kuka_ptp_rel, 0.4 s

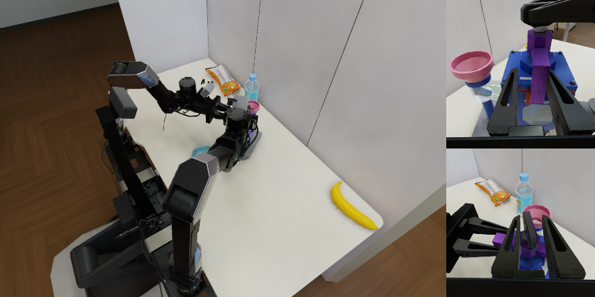R joints 30 105 -66 -32 14 -1, 399 -33 240, 70 71 -10, 72 -70 1, 27. L joints -34 113 -49 -63 -20 -1, 379 9 186, 60 -80 0, -80 -60 0, 31. Camera -15 -563 831, 34 54 -77, 85 -53 0

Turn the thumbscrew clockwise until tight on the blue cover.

R: PTP_REL {A1 0.17, A2 0.17, A3 -0.03, A4 -0.14, A5 -0.27, A6 -0.04}
R: GRIP(30.4)
L: PTP_REL {A1 0.35, A2 0.18, A3 0.13, A4 -0.44, A5 -0.57, A6 0.01}
L: GRIP(34.4)
